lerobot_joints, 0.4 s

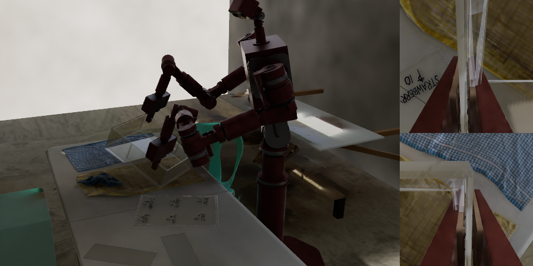R joints 159 -103 -104 -75 -16 116 40, 572 -208 230, 37 -22 -90, -51 -86 0, 3. L joints 9 80 4 -92 -51 71 -57, 515 108 126, 31 -19 -93, -51 -86 0, 3. Base. Head 22 60. Camera 303 1953 951, 1 -94 -34, -100 -1 0
{"right_j1.pos": 159.2, "right_j2.pos": -102.5, "right_j3.pos": -103.6, "right_j4.pos": -75.3, "right_j5.pos": -15.8, "right_j6.pos": 115.7, "right_j7.pos": 40.0, "right_grip.pos": 3, "left_j1.pos": 9.2, "left_j2.pos": 80.1, "left_j3.pos": 3.9, "left_j4.pos": -92.1, "left_j5.pos": -51.3, "left_j6.pos": 71.2, "left_j7.pos": -57.3, "left_grip.pos": 3, "forward.pos": 0.0, "left.pos": 0.0, "turn_left.pos": 0.0, "pan.pos": 22.4, "tilt.pos": 60.2}

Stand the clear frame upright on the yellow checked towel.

{"right_j1.pos": 159.1, "right_j2.pos": -102.4, "right_j3.pos": -106.4, "right_j4.pos": -79.3, "right_j5.pos": -16.6, "right_j6.pos": 115.3, "right_j7.pos": 37.9, "right_grip.pos": 0, "left_j1.pos": 12.2, "left_j2.pos": 79.0, "left_j3.pos": 4.6, "left_j4.pos": -96.8, "left_j5.pos": -41.5, "left_j6.pos": 71.9, "left_j7.pos": -65.6, "left_grip.pos": 0, "forward.pos": 0.0, "left.pos": 0.0, "turn_left.pos": 0.0, "pan.pos": 22.4, "tilt.pos": 60.1}
